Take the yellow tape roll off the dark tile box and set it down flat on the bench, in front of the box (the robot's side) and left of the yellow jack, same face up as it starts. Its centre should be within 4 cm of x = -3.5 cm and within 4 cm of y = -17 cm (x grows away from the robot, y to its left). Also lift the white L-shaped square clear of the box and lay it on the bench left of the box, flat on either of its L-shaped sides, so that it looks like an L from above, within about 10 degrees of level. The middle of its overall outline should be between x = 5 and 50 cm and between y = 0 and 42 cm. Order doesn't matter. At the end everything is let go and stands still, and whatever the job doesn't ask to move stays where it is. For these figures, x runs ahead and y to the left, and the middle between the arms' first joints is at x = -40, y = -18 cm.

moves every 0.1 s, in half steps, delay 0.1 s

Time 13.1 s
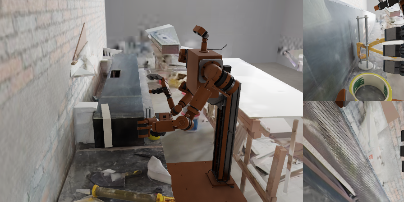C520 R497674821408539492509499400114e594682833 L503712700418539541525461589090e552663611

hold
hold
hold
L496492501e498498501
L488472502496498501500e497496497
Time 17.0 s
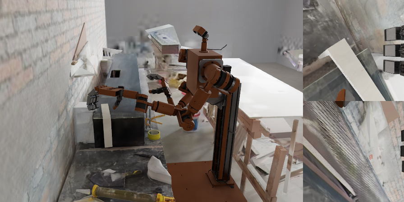C520 R497674821408539492509499400114e594682833 L425662672507600500412506454089e553663644

L495504491504494499500e502500506
hold
hold
hold
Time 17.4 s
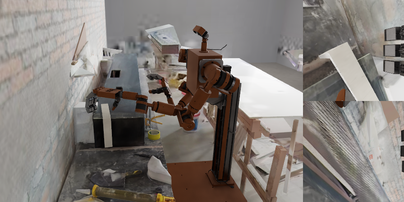C520 R497674821408539492509499400114e594682833 L424662670508600502413508452089e554663643

hold
L497512503e503506486
L494542507501502502500e508516459
L494572500501500502500e512522442
L498566494e511518451
L500530494e505508479
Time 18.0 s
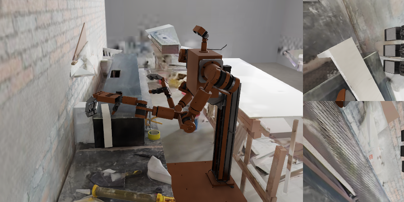C520 R497674821408539492509499400114e594682833 L423673671507600504413508452090e555666637

L499506496
L499506496
L500506496
L500506496
L499506496
L499506496
L500506496
L500506496
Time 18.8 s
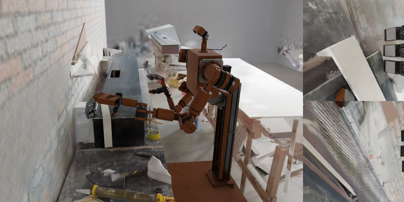C520 R497674821408539492509499400114e594682833 L423673671507600505413509452090e556666636

L500506496
L500506496
L499506496
L499506496
L500506496
L500506496496498500460
L500506496496498500460
L501506497497500499486
L500502500499500498479
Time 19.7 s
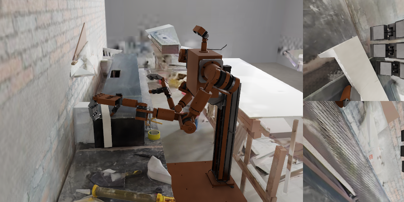C520 R497674821408539492509500400114e594682833 L423674671507600503413508451033e556666636

hold
hold
hold
hold
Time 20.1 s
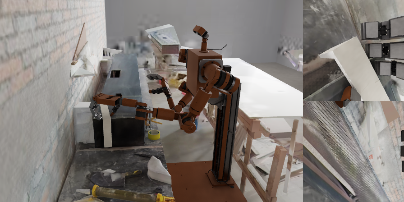C520 R497674821408539492509500400114e594682833 L423674671508600503413508451031e556666638

hold
L500488500
L500476500
L500472500
L500472500e492496497
L500470500e491496493
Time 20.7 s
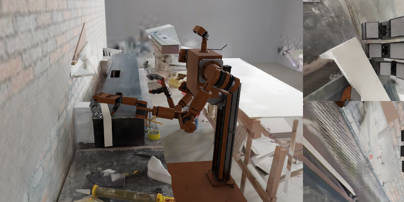C520 R497674821408539492509499400114e594682833 L424671671509600502413509451030e555665639

L499472496
L500476500
L500488500
Le499500492
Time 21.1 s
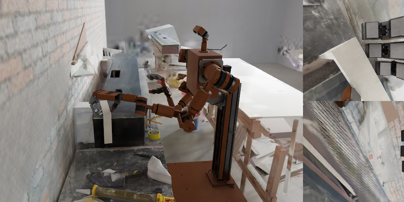C520 R497674821408539492509499400114e594682833 L424667670509600501413508451030e554664639

Le498502490
hold
hold
hold
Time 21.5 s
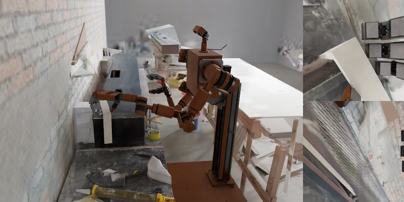C520 R497674821408539492509499400114e594682833 L424667670509600501413508451030e554664638

hold
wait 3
L499502498500504500500e494498489
L500508496500512494500e482492475
L503510490501522487500e464480460
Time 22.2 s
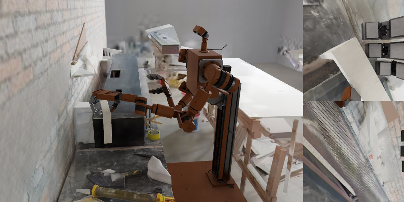C520 R497674821408539492509499400114e594682833 L424667671511599501411510455030e551663635

L506500481503532486500e452470446
L508480471507538489500e448462436
L512460465509538495500e449456434
L516446462511534500500e458458441
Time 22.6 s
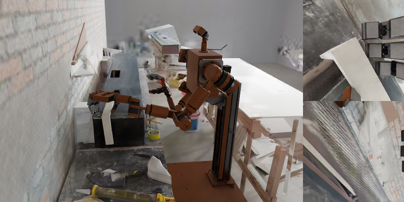C520 R497674821408539492509499400114e594682833 L426665665519598500404519479030e543657625

L512442465510528503500e467462453
L508456476506516504500e480474469
L503478490503506503500e492490486
L501496497
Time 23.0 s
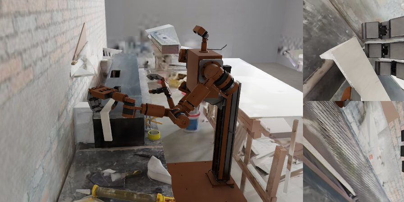C520 R497674821408539492509499400114e594682833 L428657660518598502402518492030e538651618

hold
hold
hold
hold
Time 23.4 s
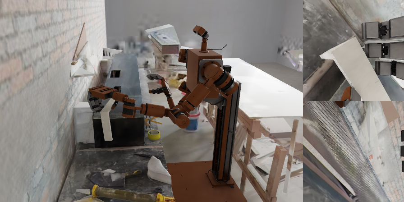C520 R497674821408539492509499400114e594682833 L428657660518598502402518492030e538651617

hold
hold
hold
L508514488499504498500e501500491
L531550458502514493500e504502466
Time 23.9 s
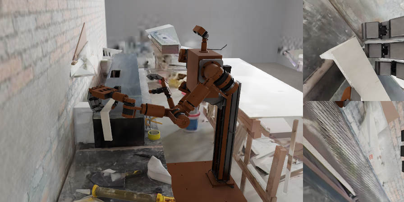C520 R497674821408539492509499400114e594682833 L428657659518598502402518493030e538651615

L560580422507526491500e511504440
L579578393514530497500e517504425
L578554385519524506500e522502423
L569530395521518511500e521500432
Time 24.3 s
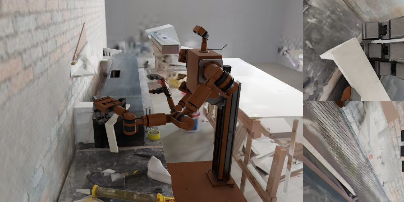C520 R497674821408539492509499400114e594682833 L443673639520598506403519514030e540651604

L544508430516508509500e513498456
L517500472505502502500e506500483
L504500494
hold
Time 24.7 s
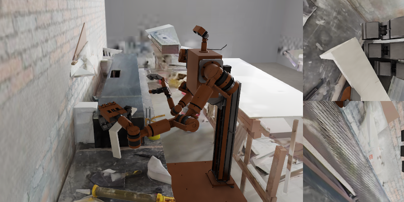C520 R497674821408539492509499400114e594682833 L448674630516598511403514518030e542651597

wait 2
L500512500e498500501
L498536501e497496503
L500540500e495496504
L501518502e499498503
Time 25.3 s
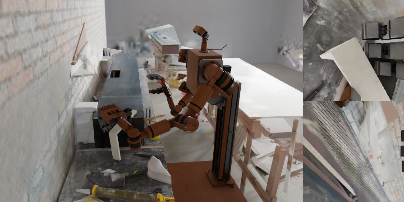C520 R497674821408539492509499400114e594682833 L448680630517598511403514518030e542651597

hold
hold
hold
hold
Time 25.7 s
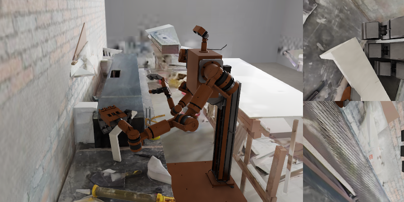C520 R497674821408539492509499400114e594682833 L448680630517598511403514518030e542651597

L500500500500500500540
L500500500500500500540
L499500498500500500514
hold
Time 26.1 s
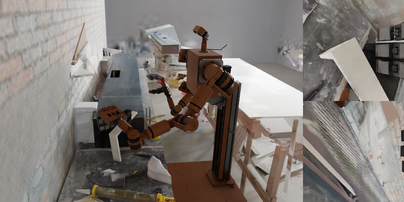C520 R497674821408539492509499400114e594682833 L448680630517598512403514519072e542651597

hold
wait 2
L500488500
L500476500
L500474500
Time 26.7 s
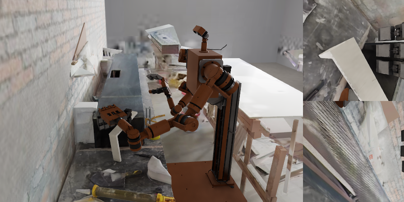C520 R497674821408539492509499400114e594682833 L448677631517598512403514519072e542651597

L500472500
L500472500
L499472498
L499472498
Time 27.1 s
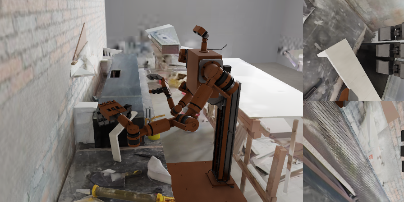C520 R497674821408539492509499400114e594682833 L448670631516598512403514519072e542651597

L500482500
L500492500
hold
hold
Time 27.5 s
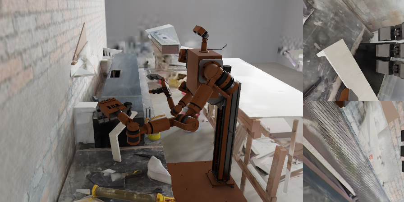C520 R497674821408539492509499400114e594682833 L448668631516598512403514519072e542651596

hold
L503498501493504505500e499496496
L513494506473518519500e495488491
L524488506450534536500e491476482
L531482503429550550500e488466475
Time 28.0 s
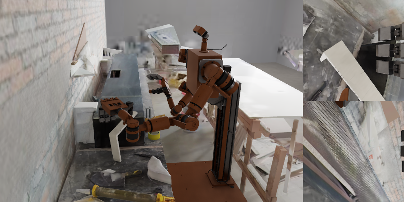C520 R497674821408539492509499400114e594682833 L451667631502600491405505529072e541648594

L538482492415564558500e486458469
L543478477406576562500e486450463
L544476464403582560500e491448459
L544472453405586553500e494448457
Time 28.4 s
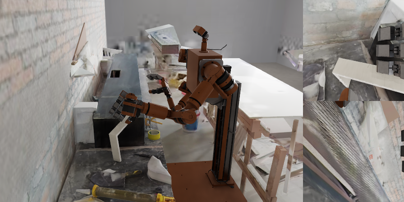C520 R497674821408539492509499400114e594682833 L459663628442563448434501575072e539639587

L545470449411582542500e496448461
L544470447420574531500e499452464
L538474453435560520500e501460470
L533478462449546513500e502468476
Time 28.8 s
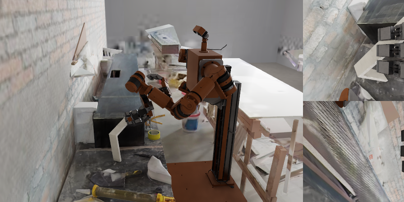C520 R497674821408539492509499400114e594682833 L468657618406516469478540589072e539630580

L520486475470526505500e501480487
L507496491490508502500e500492496
hold
hold
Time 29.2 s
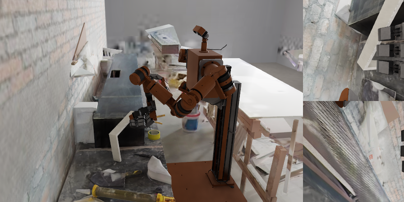C520 R497674821408539492509499400114e594682833 L470655615403510478486551585072e539627578

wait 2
L498504501496502500500e499500503
L494518502490506502500e498504507
L491536504481512505500e499512509
L487552505472516506500e499516513
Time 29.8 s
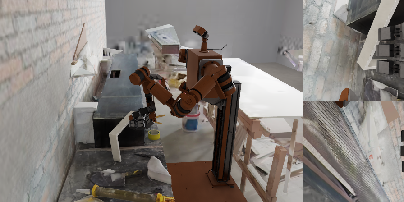C520 R497674821408539492509499400114e594682833 L469659615402507482489557581072e539628579

L483562506464522507500e498520518
L482564509460528509500e500522522
L482564515457534510500e500524523
L482560520453538511500e500524523
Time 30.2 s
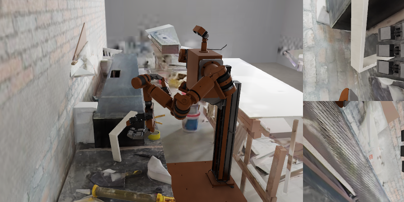C520 R497674821408539492509499400114e594682833 L465672618400498502500578563072e539632583

L482550526454542513500e500524523
L484542532457542512500e502522521
L488532535461540510500e502520521
L490524536464538512500e503518518
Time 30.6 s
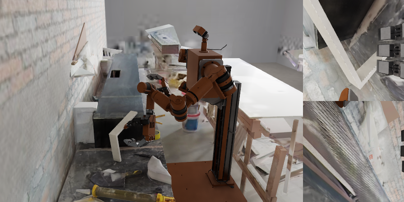C520 R497674821408539492509499400114e594682833 L462681624406496534508594533072e539637587

L493516533469532510500e503514514
L495510527479524506500e502510510
L496506517489514504500e502506506
L498502507496504501500e501502502
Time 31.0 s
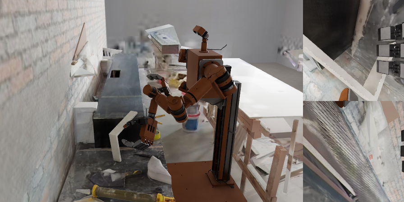C520 R497674821408539492509499400114e594682833 L461684630414498552507599515072e539639590

hold
hold
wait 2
L473496513501502502500e494504517
L424492535501504504500e482512554
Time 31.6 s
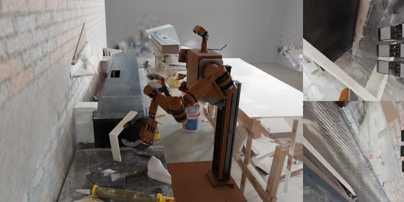C520 R497674821408539492509499400114e594682833 L459685631415499553508599515072e538640593

L419492539e481512563
L459496522e490506536
L492498507
hold
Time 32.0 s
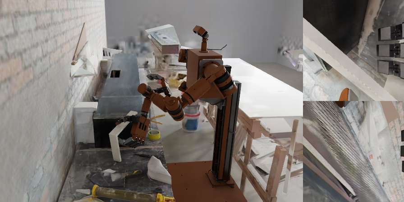C520 R497674821408539492509499400114e594682833 L448683636416497553506599516072e536641600

hold
hold
L500500500500500500460
L500500500500500500460
L500500500500500500475
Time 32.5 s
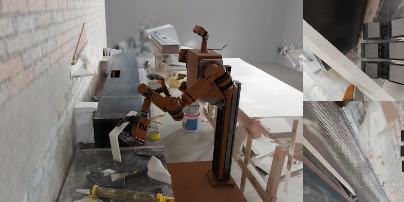C520 R497674821408539492509499400114e594682833 L448683637416497554506599516034e536641600

L500500500500500500467
hold
hold
hold
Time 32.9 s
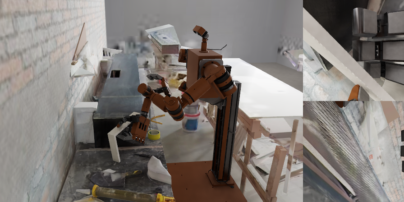C520 R497674821408539492509499400114e594682833 L448682636415496553506599516000e536641600

L500488500
L500476500
L500472500
L499470498
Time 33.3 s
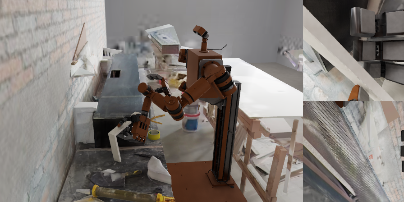C520 R497674821408539492509499400114e594682833 L449680637416498554508599515000e535640599

L499468498
L497468499
L497472499
L500486500
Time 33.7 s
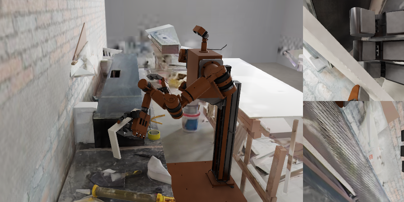C520 R497674821408539492509499400114e594682833 L449675636416498554508599515000e534638599

L500496500e503508503
Le503510503
hold
hold
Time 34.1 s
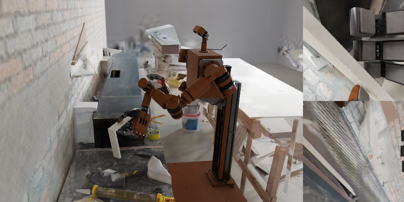C520 R497674821408539492509499400114e594682833 L449674636416498554508599515000e535638599

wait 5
L488492496495506504500e500496494
L460474485483520511500e501490480
L435452471465534520500e504482464
L426436462451540523500e506478455
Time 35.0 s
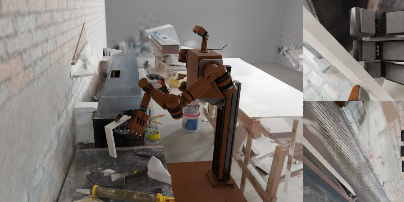C520 R497674821408539492509499400114e594682833 L442669634425500566501600501000e535636595

L430430462442542522500e508476454
L447438469447536518500e508478459
L471462481466522511500e507486474
L488484492487508505500e501494491
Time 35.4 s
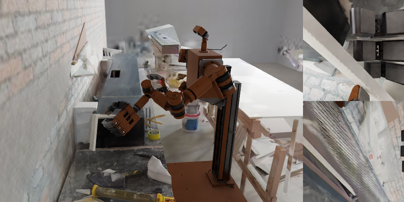C520 R497674821408539492509499400114e594682833 L431658628442518580486594468000e536633588

L497496499
hold
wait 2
L497508499496502500500e499502503
L494528500482508498500e503508503
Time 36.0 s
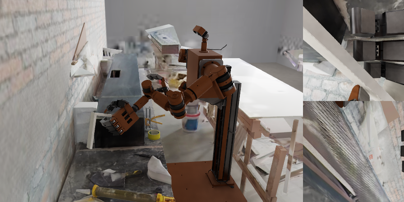C520 R497674821408539492509499400114e594682833 L430658628444520580485593466000e537633587

L491556504466516496500e508518505
L489584506450524493500e513526506
L495606508436534490500e517532504
L503622514425542488500e519534504
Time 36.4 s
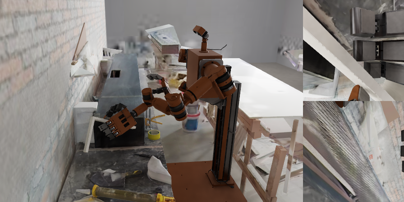C520 R497674821408539492509499400114e594682833 L428675629460551576481576438000e539637588

L515634516420544488500e519534506
L529642519417548484500e522534507
L538640516416548483500e523532504
L545630513422548485500e520530503
